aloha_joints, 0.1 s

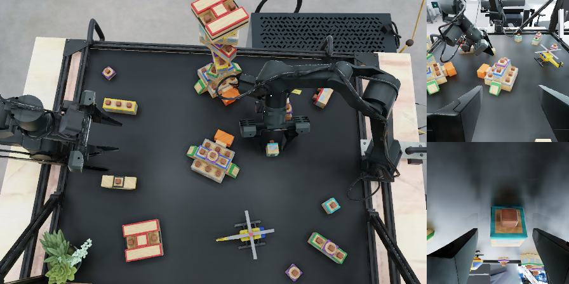R joints -26 120 75 -70 -32 50, 40 -169 29, -64 -7 -77, 11 -99 0, 56. L joints 1 14 22 -27 1 0, -1 235 202, -2 -94 -33, -100 1 1, 57. Camera -223 -13 959, 28 2 -96, 5 -100 0
[0.012, 0.243, 0.384, -0.478, 0.012, 0.005, 0.71, -0.454, 2.091, 1.308, -1.216, -0.562, 0.871, 0.71]

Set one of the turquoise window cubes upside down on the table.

[0.012, 0.243, 0.384, -0.478, 0.012, 0.005, 0.73, -0.454, 2.106, 1.301, -1.199, -0.562, 0.868, 0.72]
